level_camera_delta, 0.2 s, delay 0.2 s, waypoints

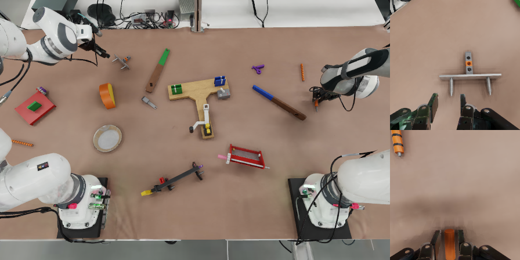R 646 916 511, 0 100 1, 99 1 -16, 25. L -506 848 771, 28 92 29, 72 0 -69, 32. Camera 934, -1 94 35, 100 1 0

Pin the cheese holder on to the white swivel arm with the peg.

R500507500500500500501 L501503501500500500501
